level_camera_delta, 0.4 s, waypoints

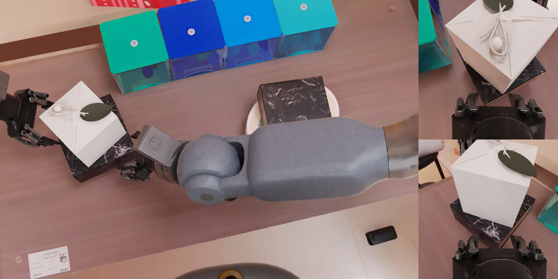R -169 881 213, -57 77 28, 43 -1 90, 60. L -304 875 258, 42 91 -3, -7 0 -100, 60. Camera 958, 0 97 26, 100 0 0

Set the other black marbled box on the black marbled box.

R540470504500503501499 L565478506499506496499
